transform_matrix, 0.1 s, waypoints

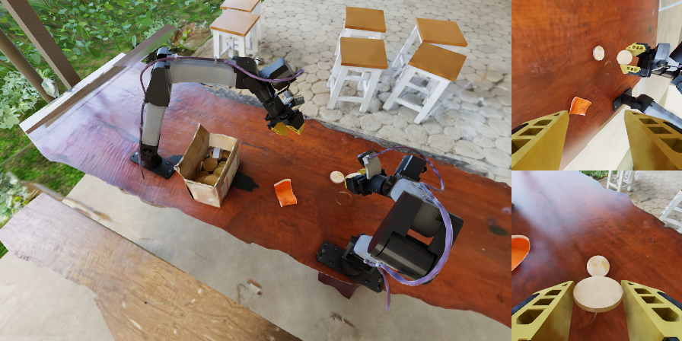R 264 -308 92, 43 66 -61, 84 -54 1, 50. L 249 -65 200, 2 -67 -74, -17 -73 66, 60. Camera -294 -230 781, 49 27 -83, 49 -87 0
right matrix: 0.324 0.843 0.430 0.264 0.519 -0.538 0.664 -0.308 0.791 0.008 -0.612 0.092; gripper: 0.050
left matrix: 0.985 -0.172 0.016 0.249 -0.118 -0.733 -0.670 -0.065 0.127 0.658 -0.742 0.200; gripper: 0.060

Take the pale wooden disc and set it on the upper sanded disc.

right matrix: 0.325 0.845 0.426 0.260 0.500 -0.535 0.681 -0.312 0.803 -0.008 -0.596 0.085; gripper: 0.046
left matrix: 0.984 -0.177 0.016 0.250 -0.122 -0.740 -0.662 -0.066 0.129 0.649 -0.750 0.198
